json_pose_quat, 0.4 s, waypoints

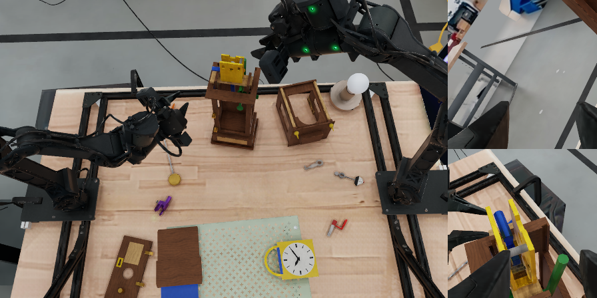R 209 -60 417, 39 72 -58, 85 -52 -8, 34. L 219 140 208, 84 -51 -20, -47 -48 -74, 34. Camera -287 1 1009, 41 3 -91, -1 -100 -4
{"right": {"position": [0.209, -0.060, 0.417], "rotation": [0.256, -0.785, -0.417, -0.381], "gripper": 0.034}, "left": {"position": [0.219, 0.140, 0.208], "rotation": [0.099, -0.592, 0.500, -0.625], "gripper": 0.034}}

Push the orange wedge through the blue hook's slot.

{"right": {"position": [0.210, -0.060, 0.416]}, "left": {"position": [0.237, 0.170, 0.135], "rotation": [0.035, -0.764, 0.342, -0.546]}}
